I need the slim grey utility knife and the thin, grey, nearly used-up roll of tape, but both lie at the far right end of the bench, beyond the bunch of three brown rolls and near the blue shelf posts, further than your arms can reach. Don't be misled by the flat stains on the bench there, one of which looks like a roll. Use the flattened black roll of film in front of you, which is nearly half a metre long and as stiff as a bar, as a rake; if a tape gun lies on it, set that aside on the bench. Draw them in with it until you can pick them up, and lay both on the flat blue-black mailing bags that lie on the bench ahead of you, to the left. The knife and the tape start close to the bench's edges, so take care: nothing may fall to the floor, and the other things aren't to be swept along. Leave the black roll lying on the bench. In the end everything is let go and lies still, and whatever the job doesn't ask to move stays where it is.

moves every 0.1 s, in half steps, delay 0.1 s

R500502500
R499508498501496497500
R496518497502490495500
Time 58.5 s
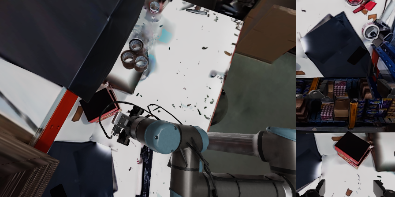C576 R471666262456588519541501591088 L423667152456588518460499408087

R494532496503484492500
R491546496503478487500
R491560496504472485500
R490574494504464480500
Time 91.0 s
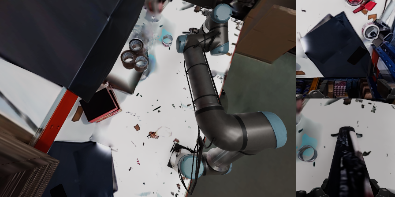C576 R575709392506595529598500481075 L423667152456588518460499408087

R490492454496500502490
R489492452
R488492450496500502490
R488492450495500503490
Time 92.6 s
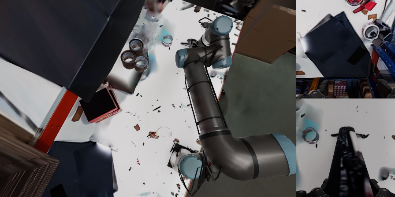C576 R571706371505597525598500481075 L423667152456588518460499408087

R494498470
R493488472502500499490
R494478474506500499490
R495468476508500498490
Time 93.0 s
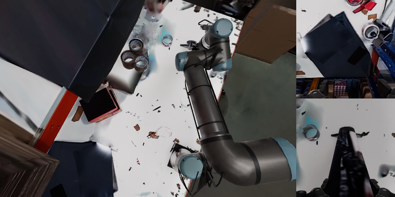C576 R570706367505597524598500481075 L423667152456588518460499408087

R495460478513500498490
R497464481511500499490
R497472486508500498490
R497482490
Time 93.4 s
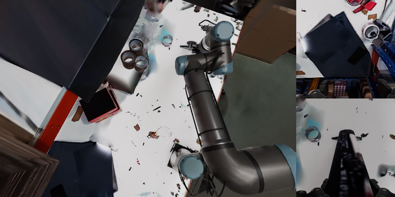C576 R569702364505596528598500481075 L423667152456588518460499408087

R499490494
R500494496
R501496497
R499498498
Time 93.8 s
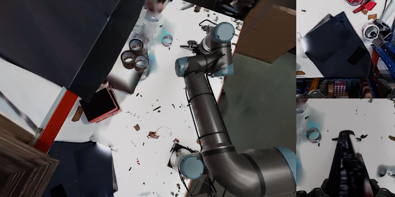C576 R569700364506595530598500481075 L423667152456588518460499408087

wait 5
R504504503
R516514510504502500490
R533528521509502500490
R556548532515504499490
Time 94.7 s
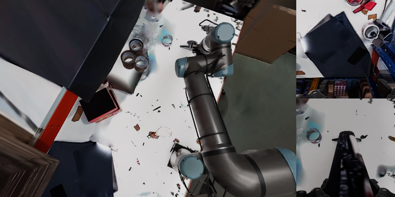C576 R570700364506595531598500481075 L423667152456588518460499408087

R578566539521506498490
R599578542525508496490
R618586539529510495490
R633592534530510494490
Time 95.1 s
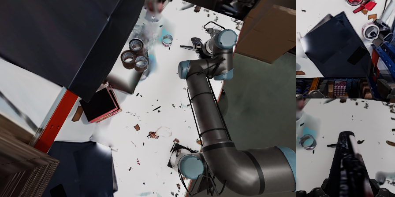C576 R578707368507592538598501479075 L423667152456588518460499408087

R643592522532512493490
R646588510533512490490
R643582495533512490490
R634572486530510489490
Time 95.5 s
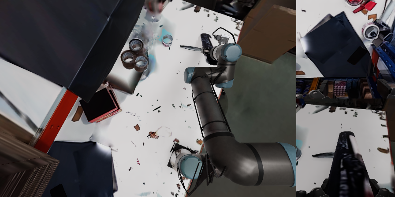C576 R594717372512586550597501474075 L423667152456588518460499408087

R619562478526510489490
R597550476521508489490
R574536478516506492490
R548524485509504496490
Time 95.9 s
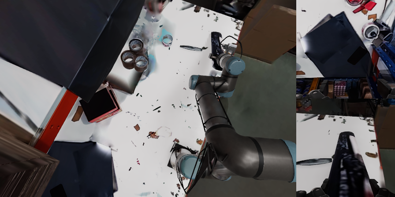C576 R608724370518579559596501471075 L423667152456588518460499408087

R529514490505502497490
R515510495
R507506496
R504506498
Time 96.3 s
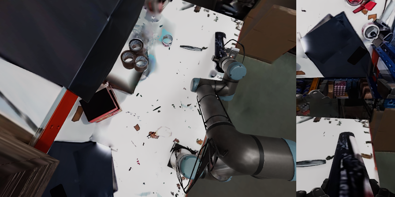C576 R613726368520577561595500469075 L423667152456588518460499408087

R502504499
R502504499
hold
hold
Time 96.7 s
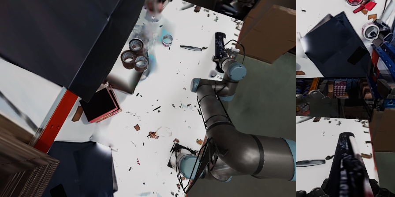C576 R613727368520577561595500469075 L423667152456588518460499408087

R500510500
R498538501
R495576498504500498490
R492616493
R487650482508500498490
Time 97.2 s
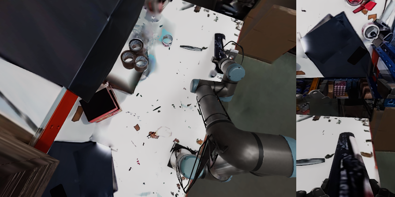C576 R613730368520577561595500469075 L423667152456588518460499408087

R484672468508500498490
R481676454508500498490
R483664444508500498490
R484640441507502496490
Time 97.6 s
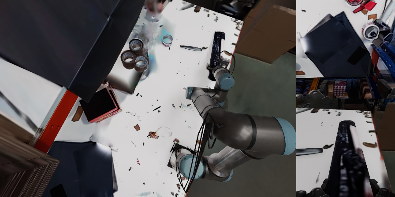C576 R612747366520574564595500470075 L423667152456588518460499408087

R486606451
R491568464
R494540479
R496520488
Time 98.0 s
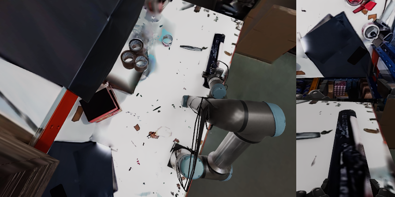C576 R610764359522572566595500469075 L423667152456588518460499408087

R497510495
R498506496
hold
hold
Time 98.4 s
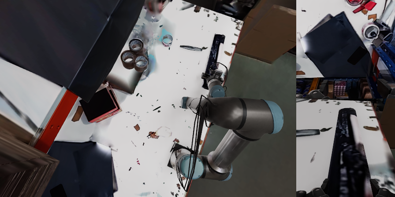C576 R610766358522572566595500469075 L423667152456588518460499408087

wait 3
R501510502
R501522502
R501526502
R501520502500498500514
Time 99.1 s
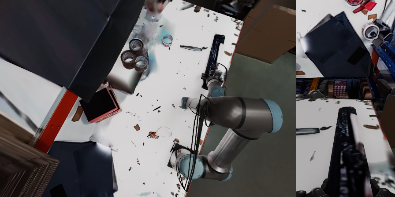C576 R610767358522572566595500469075 L423667152456588518460499408087

R501514502500498500513
R501506502500498500513
R501502502501500502513
R501500502501500502513
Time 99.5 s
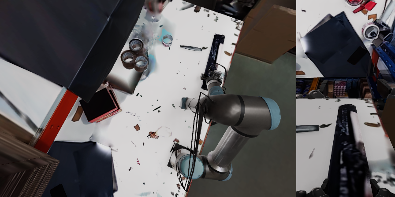C576 R610769358522572566595499469081 L423667152456588518460499408087

hold
hold
hold
hold
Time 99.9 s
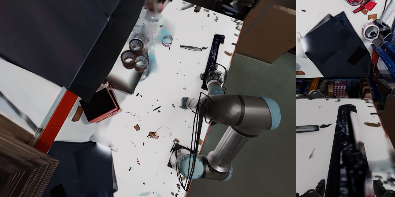C576 R610769358521572566595500469088 L423667152456588518460499408087

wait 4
R500488500
R500476500
R500464500
R500454500
R499452498
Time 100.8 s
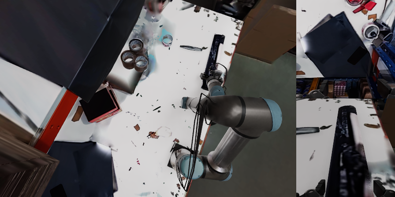C576 R610767358521572566595500469088 L423667152456588518460499408087

R499454498
R499454498
R499454498
R500452500
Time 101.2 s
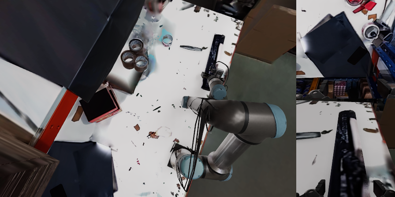C576 R610762358521572566595500469088 L423667152456588518460499408087

R500450500
R500448500
R500452500
R500452500
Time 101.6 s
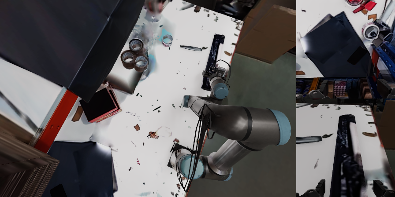C576 R610757358521572566595500469088 L423667152456588518460499408087

R500450500
R500450500
R500448500
R500448500
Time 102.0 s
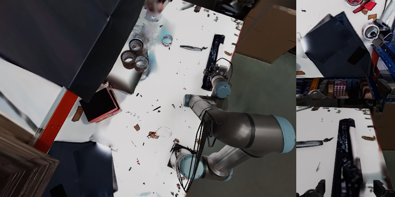C576 R610751358521572566595500469088 L423667152456588518460499408087

R500452500
R498464501
R498474501
R498484501
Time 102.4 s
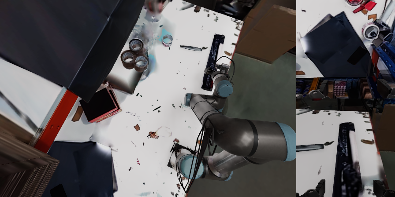C576 R610746358521572566595500469088 L423667152456588518460499408087

R498490501
R500494500
R500496500
R501496502
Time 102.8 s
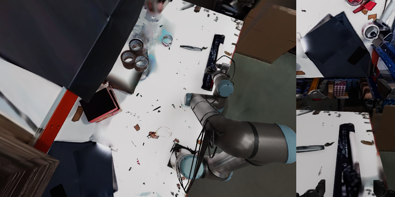C576 R610745358521572566595500469088 L423667152456588518460499408087

hold
hold
hold
hold
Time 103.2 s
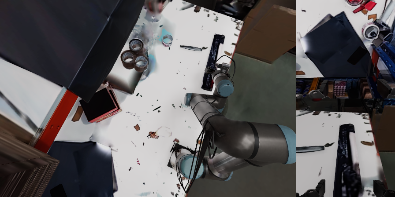C576 R610744358521572566595500469088 L423667152456588518460499408087

hold
R499502503
R497506513497504504500
R493512530496508511500
R488522551494514519500
R483530573491522527500
R477536592488528533500
R470542609484536539500
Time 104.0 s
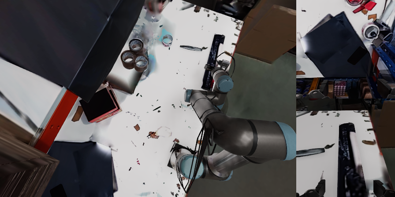C576 R609745363520574564594504465088 L423667152456588518460499408087

R464546621480542546500
R459550628478550549500
R453550633476556550500
R448550633473562549500
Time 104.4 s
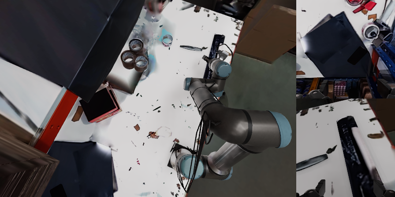C576 R605751378516582555584518448088 L423667152456588518460499408087

R443548632471566548500
R439546624468570547500
R436544617467572546500
R435540607465574542500
